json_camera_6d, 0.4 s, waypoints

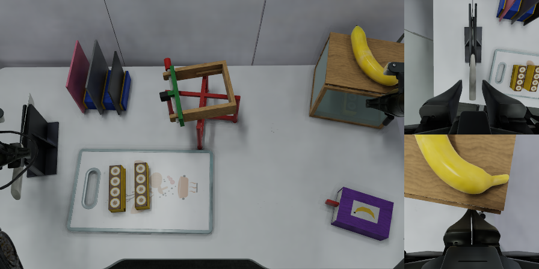R 450 -71 958, 3 -1 100, 100 1 -3, 0. L -431 63 877, -4 29 96, 99 -8 7, 41. Camera 999, -2 -41 -91
{"right": {"position": [0.450, -0.071, 0.958], "rotation": [0.011, -1.000, -0.008, 1.000, 0.011, -0.029], "gripper": 0.000}, "left": {"position": [-0.431, 0.063, 0.877], "rotation": [-0.101, -0.952, 0.288, 0.994, -0.085, 0.067], "gripper": 0.041}}

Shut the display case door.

{"right": {"position": [0.447, -0.066, 0.951], "rotation": [0.011, -1.000, -0.017, 1.000, 0.012, -0.024], "gripper": 0.000}, "left": {"position": [-0.431, 0.064, 0.876], "rotation": [-0.101, -0.953, 0.285, 0.994, -0.085, 0.068], "gripper": 0.042}}
